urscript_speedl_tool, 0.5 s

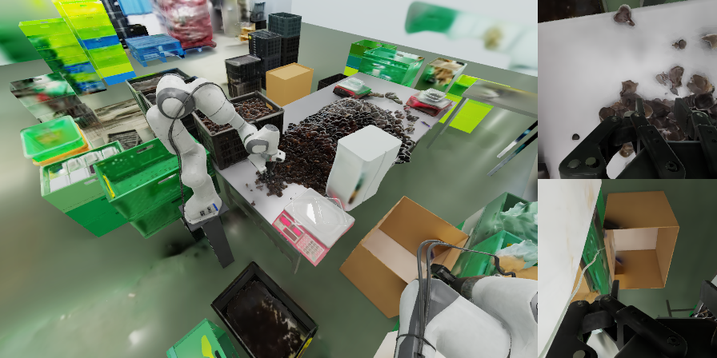R 491 595 138, 37 88 31, -60 -2 80, 87. L -22 876 798, -10 99 -7, -55 0 83, 39. Camera 994, 0 74 67, 100 0 0

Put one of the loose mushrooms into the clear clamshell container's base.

speedl(in_tool([0.000, 0.000, 0.000, 0.00, 0.00, 0.00]), a=5) # right
rq_move(1) # right
speedl(in_tool([0.004, -0.013, 0.012, -0.01, 0.01, 0.02]), a=5) # left
rq_move(143) # left
